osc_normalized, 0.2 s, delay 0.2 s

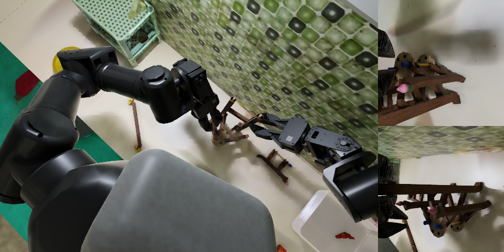R 381 -40 219, -10 70 -71, -99 -14 0, 16. L 296 44 163, -7 -50 -86, 99 -12 0, 15. Camera 160 37 851, 11 10 -99, 67 -74 0

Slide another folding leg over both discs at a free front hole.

[0.000, 0.000, 0.000, 0.000, 0.000, 0.000, 1.00, -0.087, 0.034, -0.041, -0.010, -0.133, -0.149, 0.68]
